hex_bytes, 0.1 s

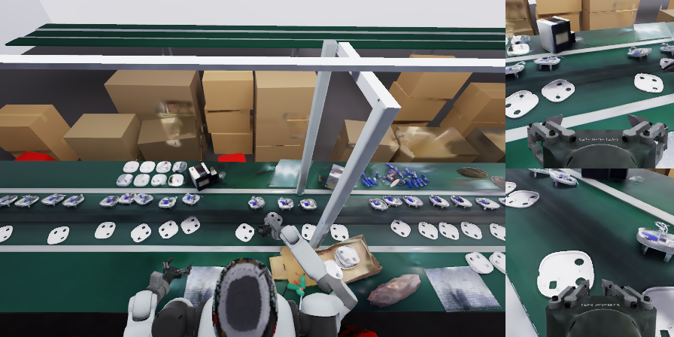R 36 1288 637, -57 67 48, 64 0 77, 20. L -343 1146 391, 23 57 79, 96 -1 -27, 102. Camera 1314, 1 75 66, 100 -1 0

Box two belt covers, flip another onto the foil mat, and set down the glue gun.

809802898800800800D2E800800800800800800000
